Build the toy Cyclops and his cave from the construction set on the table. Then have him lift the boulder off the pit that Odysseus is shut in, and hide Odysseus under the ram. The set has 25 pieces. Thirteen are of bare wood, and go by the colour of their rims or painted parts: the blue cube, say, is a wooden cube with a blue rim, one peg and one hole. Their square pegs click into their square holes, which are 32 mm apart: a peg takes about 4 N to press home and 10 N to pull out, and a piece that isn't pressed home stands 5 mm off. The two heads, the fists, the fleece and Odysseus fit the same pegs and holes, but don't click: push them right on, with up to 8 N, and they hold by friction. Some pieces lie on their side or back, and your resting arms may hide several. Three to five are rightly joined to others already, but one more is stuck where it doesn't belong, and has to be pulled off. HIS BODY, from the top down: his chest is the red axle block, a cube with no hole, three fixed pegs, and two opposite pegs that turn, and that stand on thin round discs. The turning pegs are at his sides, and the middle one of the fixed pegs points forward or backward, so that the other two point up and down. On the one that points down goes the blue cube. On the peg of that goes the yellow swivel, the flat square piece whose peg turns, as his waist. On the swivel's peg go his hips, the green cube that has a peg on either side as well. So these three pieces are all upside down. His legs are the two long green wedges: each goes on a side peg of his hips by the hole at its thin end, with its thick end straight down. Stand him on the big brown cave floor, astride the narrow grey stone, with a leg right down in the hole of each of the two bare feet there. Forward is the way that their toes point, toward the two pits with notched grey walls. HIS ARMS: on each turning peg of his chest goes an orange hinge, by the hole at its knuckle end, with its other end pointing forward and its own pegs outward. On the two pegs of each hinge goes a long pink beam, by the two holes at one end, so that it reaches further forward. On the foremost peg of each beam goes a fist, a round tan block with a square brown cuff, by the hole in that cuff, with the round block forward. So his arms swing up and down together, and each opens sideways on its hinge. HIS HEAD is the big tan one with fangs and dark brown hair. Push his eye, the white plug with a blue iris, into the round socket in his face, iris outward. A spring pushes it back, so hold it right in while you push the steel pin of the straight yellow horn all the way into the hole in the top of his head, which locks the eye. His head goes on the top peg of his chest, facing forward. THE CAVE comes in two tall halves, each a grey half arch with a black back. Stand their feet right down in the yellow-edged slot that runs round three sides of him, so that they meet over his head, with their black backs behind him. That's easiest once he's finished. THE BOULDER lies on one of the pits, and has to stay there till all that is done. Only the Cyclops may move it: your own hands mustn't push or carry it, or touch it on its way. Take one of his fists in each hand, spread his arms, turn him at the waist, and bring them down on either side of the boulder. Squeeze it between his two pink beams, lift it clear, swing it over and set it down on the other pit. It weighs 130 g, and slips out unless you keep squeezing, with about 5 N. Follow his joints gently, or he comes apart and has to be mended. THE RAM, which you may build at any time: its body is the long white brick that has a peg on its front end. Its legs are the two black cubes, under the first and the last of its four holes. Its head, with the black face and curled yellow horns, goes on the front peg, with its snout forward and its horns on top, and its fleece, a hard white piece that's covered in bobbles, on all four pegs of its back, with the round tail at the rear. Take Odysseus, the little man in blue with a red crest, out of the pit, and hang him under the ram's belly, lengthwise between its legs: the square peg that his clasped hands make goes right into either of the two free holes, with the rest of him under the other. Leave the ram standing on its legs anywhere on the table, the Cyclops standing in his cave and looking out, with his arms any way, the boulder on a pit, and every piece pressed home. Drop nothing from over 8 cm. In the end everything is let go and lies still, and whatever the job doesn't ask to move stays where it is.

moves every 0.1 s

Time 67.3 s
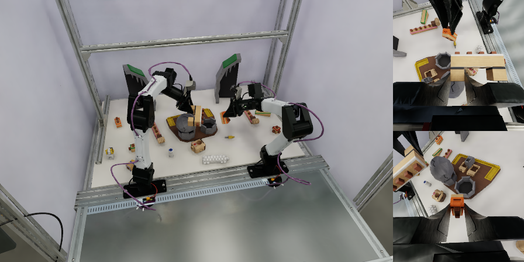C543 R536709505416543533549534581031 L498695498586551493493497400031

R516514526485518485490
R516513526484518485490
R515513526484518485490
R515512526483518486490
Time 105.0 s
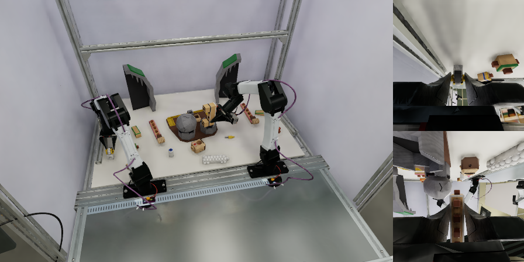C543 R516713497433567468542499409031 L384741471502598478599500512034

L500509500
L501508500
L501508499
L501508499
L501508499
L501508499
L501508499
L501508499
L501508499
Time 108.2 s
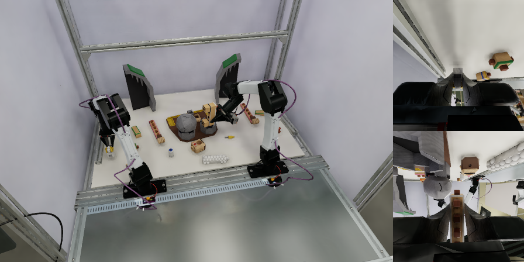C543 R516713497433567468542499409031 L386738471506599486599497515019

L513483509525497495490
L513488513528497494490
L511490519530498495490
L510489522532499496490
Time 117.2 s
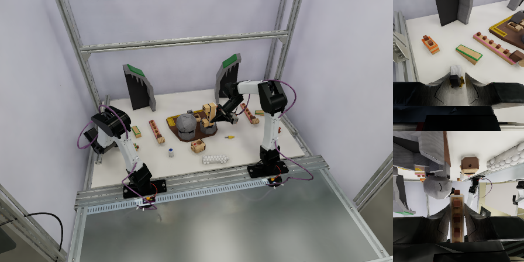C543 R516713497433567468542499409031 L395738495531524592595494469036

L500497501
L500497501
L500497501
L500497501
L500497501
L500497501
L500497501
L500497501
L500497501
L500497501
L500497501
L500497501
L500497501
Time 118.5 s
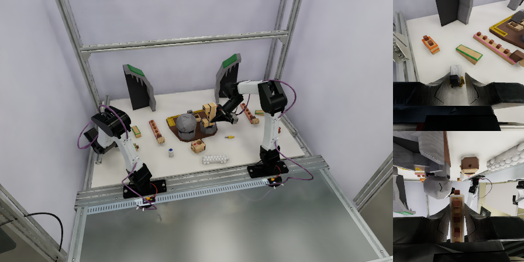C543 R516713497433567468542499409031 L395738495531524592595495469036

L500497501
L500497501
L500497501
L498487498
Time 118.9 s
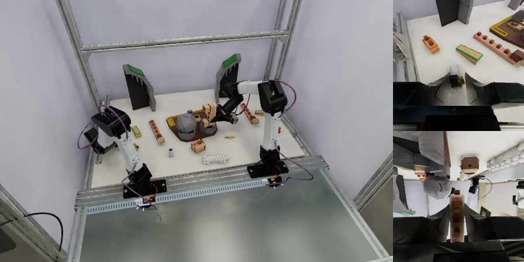C543 R516713497433567468542499409031 L395738495531524592595495469036

L496478496500500501500
L497474496498500502521
L496470498498501504521
L492472502496501507516
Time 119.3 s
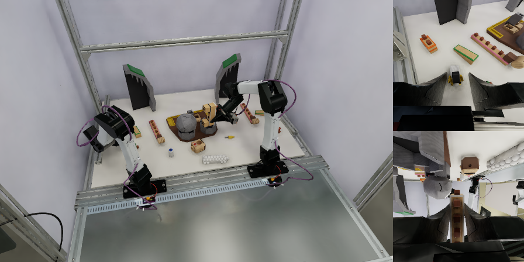C543 R516713497433567468542499409031 L396735494531528591595491470057

L492477504494501508500
L494482505490501510500
L497486505487502511500
L499486507484503512500
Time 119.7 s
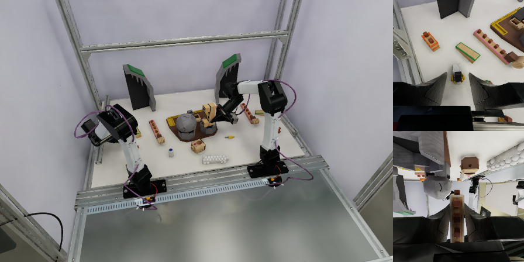C543 R516713497433567468542499409031 L395734494529539587596491472057

L499487507482503513500
L498487505480503513500
L498487504479502514500
L497487503478502514500
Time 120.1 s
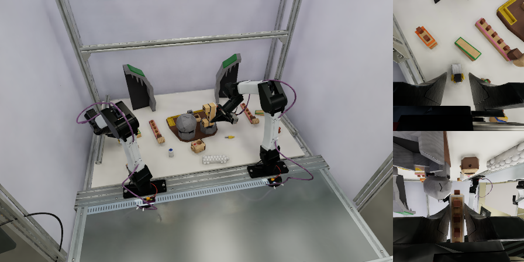C543 R516713497433567468542499409031 L396733496527562574595493471057

L497489502477502514500
L497491502476502513500
L496494501475501512500
L497495500475501512500
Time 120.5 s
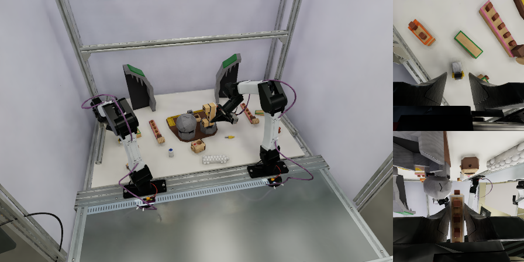C543 R516713497433567468542499409031 L396732497521581555595495470057

L496493500476501512500
L496491500476501512500
L496490501476500511500
L497490500476499511500
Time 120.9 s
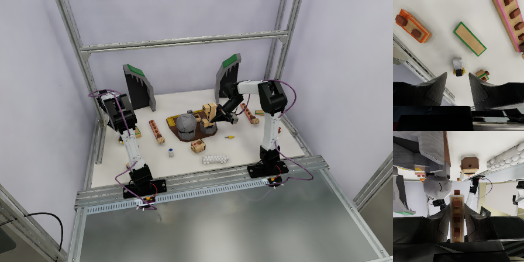C543 R516713497433567468542499409031 L396732498515593535595497468057

L498490499476499511500
L498493498477499511500
L498494498479499510500
L498497497485498508500
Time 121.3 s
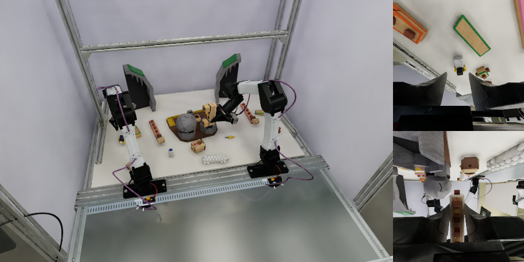C543 R516713497433567468542499409031 L396734499505599509594498467057

L498498497490498506500
L498498499495499505500
L497497503498499504500
L498498507500500504500
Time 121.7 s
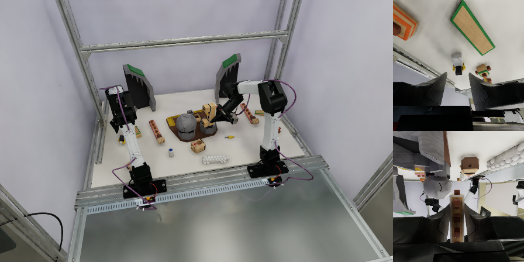C543 R516713497433567468542499409031 L396736496502600499595498468057

L498496509
L499494509502500502500
L499492510503500502500
L499491510503500501500
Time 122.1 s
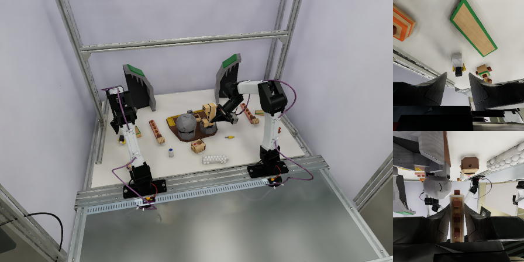C543 R516713497433567468542499409031 L396737496501600497595498469057

L499491510504501501500
L499491510504501501500
L500491509504501501500
L500491509504501501500
L500491509504501501500
L499491509504501501500
L499491509504501501500
L500492509504501501500
L500492508503501501500
L500492508503501501500
L500492508503501501500
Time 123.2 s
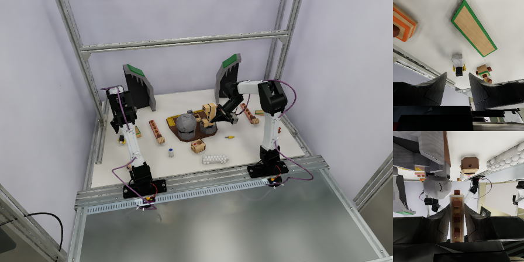C543 R516713497433567468542499409031 L395737497500600497595499469057

L499492508503500501500
L499493507503500501500
L499494506
L500496504
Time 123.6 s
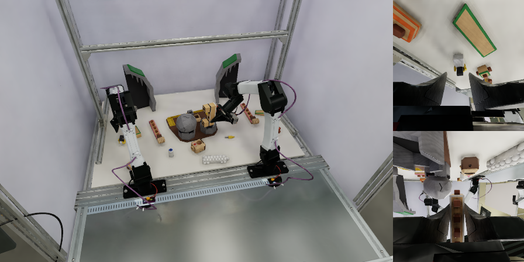C543 R516713497433567468542499409031 L395736498500600498595500468057

L500496503
L500496504
L500496504
L500496504
L500496504
L500496504
L500497503
L500497502
L500498501
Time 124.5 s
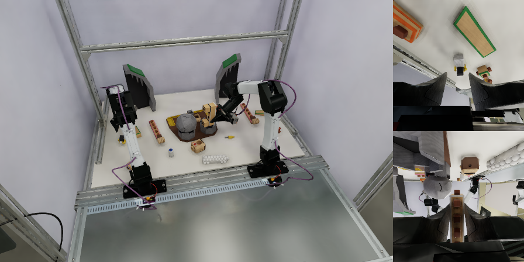C543 R516713497433567468542499409031 L395735498499600499595500468057

L500498501
L500498501
L500498501
L500498501
hold
L500498501
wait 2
L501505500501496500500
L501511500500491499500
L501517499500487499500
L501522499500485499500
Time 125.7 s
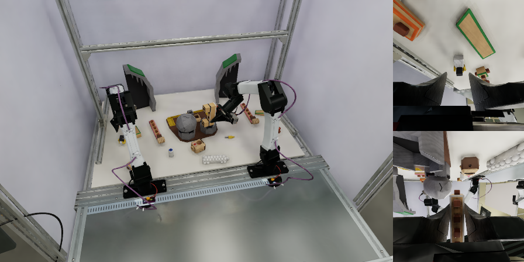C543 R516713497433567468542499409031 L396736499499600500597501475057

L501522498499488499500
L501525497498492498500
L500525497498496498500
L500525496498498499500
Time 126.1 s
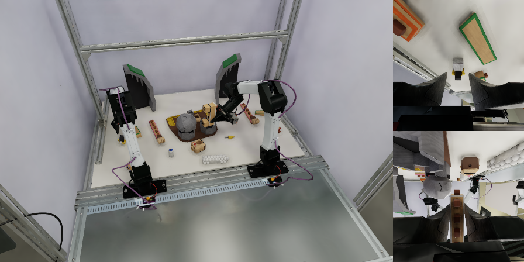C543 R516713497433567468542499409031 L396739499499600500598501482057

L500521496
L500520497
L499520498
L499522497
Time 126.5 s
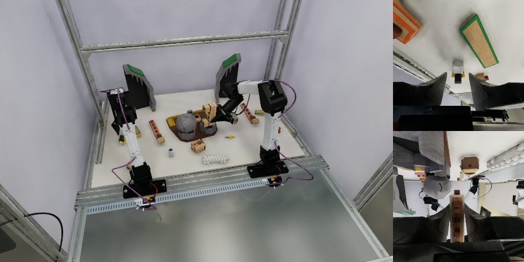C543 R516713497433567468542499409031 L396741499499600500598501483057

L499524496
L500520495
L500517496
L500514496
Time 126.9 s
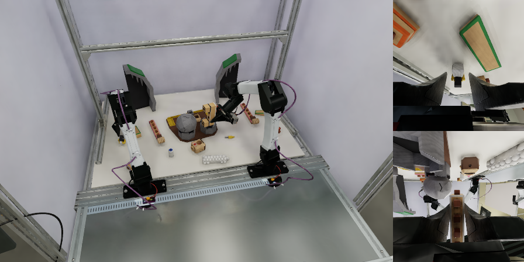C543 R516713497433567468542499409031 L396744499499600500598501483057

L499513496
L500513495
L500513495
L500513495
L500513494
L500512494
L500513494
L500513494
L500513494
L500512495
L500512494
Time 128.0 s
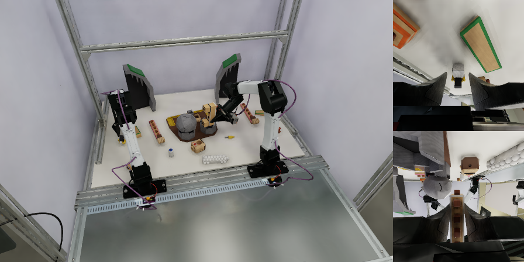C543 R516713497433567468542499409031 L396744499499600500598501483057

L500511495
L500509496
L500508497
L500508497
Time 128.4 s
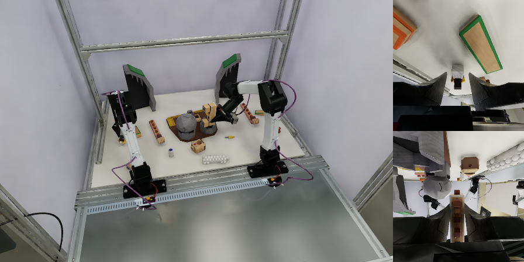C543 R516713497433567468542499409031 L396745499499600500598501483057

L500507497
L500506497
L500505497
L500505497
L500505497
L500505498
L500505498
L500504498
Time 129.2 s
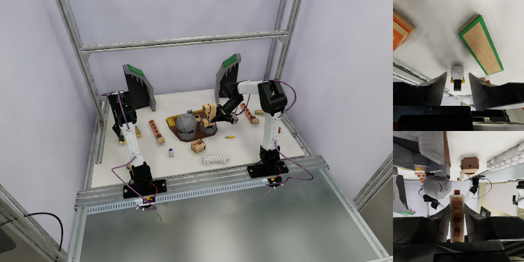C543 R516713497433567468542499409031 L396746498499600499598500483057

L500503498
L500503498
L500503499
L500503499
L500503499
L500503499
L500503499
L500503499
L500503499
L500503499
L500502499
L500502499
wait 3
L499502498501500499500
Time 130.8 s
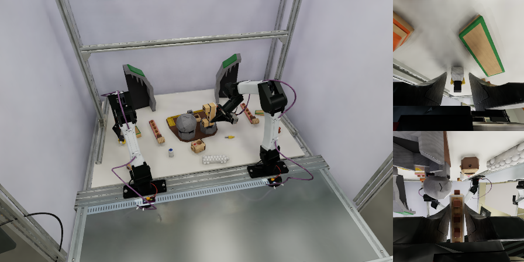C543 R516713497433567468542499409031 L396747498499600499598500483057

L498503498
L498502498
L497499500
L497498501
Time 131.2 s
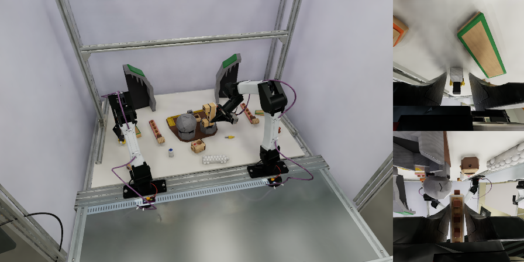C543 R516713497433567468542499409031 L396748498500600498598500483057

L497498500
L498498500
L498498500
L497497500
L497497500
L498497500
L498497500
L498497500
L497498500
L498497500
L498497500
L498497500
L498497500
L498497500
L498497500
L498497500
L499497500
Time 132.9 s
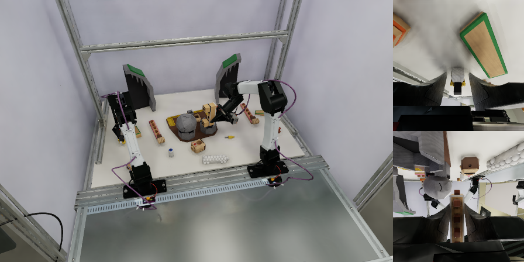C543 R516713497433567468542499409031 L396748498500600499599500484057

L499498501
L500498501
L500498501
L500498501
L500498501
L500498501
L500498501
L500498501
L500498501
L500498501
L500498501
L500498501
L500498501
L500498501
L500498501
L500498501
L500498501
L500498501
L500498501
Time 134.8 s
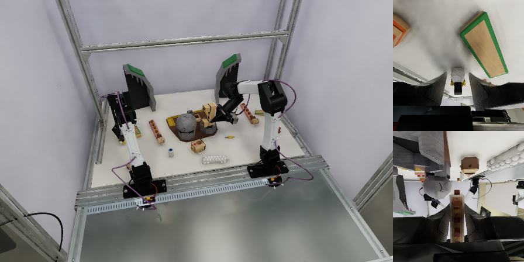C543 R516713497433567468542499409031 L396748498501600499599499483057

L500498501501500500460
L500498501501500500460
L500498501501500500460
L500498500500500500472
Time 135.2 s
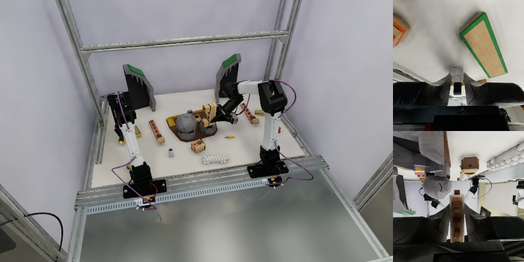C543 R516713497433567468542499409031 L396748498501600499599499483030

L499498500500500500472
L499498500500500500471
hold
hold
L499498500
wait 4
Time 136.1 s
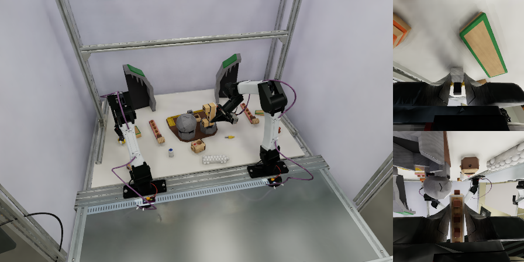C543 R516713497433567468542499409031 L396748498501600499598499483030

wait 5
R498485502493503502490 L501496501
R496471504486506503490 L501492501
R494460506483507506490 L502488501
R493455507483507508490 L503486500501500499490
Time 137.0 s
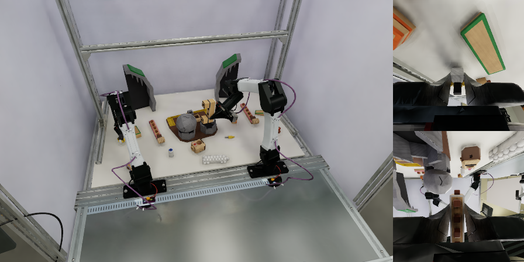C543 R515708498431564466541496409031 L395746498501600500599499483030

R495465505488504509490 L505486499
R497474503494500509490 L507487498501499497490
R496484502503496511490 L509487499501499497490
R496489503510494512490 L511488499501499496490
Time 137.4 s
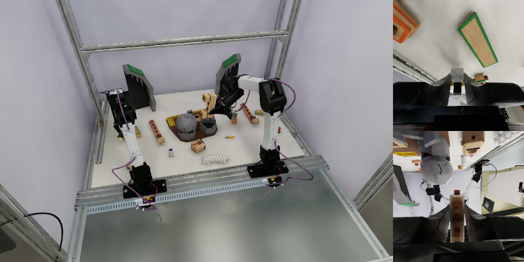C543 R513700499426557464541495409031 L397741498502600502599498483030

R496492503517492514490 L513488499501498495490
R496494504521490515490 L516488499501497494490
R496495503523489515490 L519488499502497493490
R497497501524489515490 L521488499502496492490
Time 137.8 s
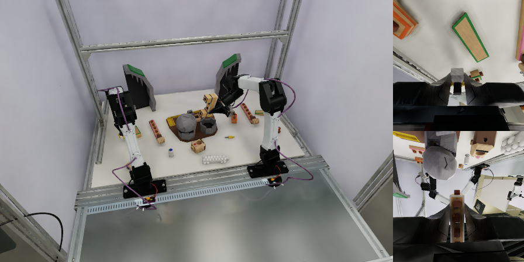C543 R512699500424555467547512412031 L399737498506600503598495483030

R497498501524489515490 L523488500502495491490
R497498500525488515490 L525488500502495491490
R497495500526488516490 L527489500502495490490
R497494500527488516490 L528488500503495490490
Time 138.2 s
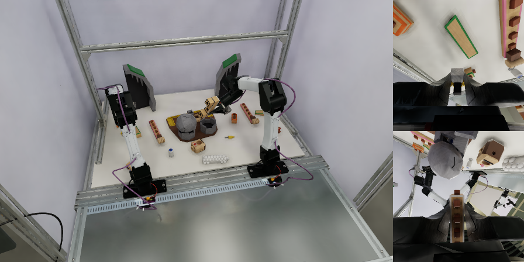C543 R512700501421553471553538424031 L404732498513599508598488487030

R498495500527488515490 L529488500503494489490
R498494500528488515490 L530490499503494489490
R498493501529489516490 L532492498502495488490
R498493500529489516490 L533494497501495487490
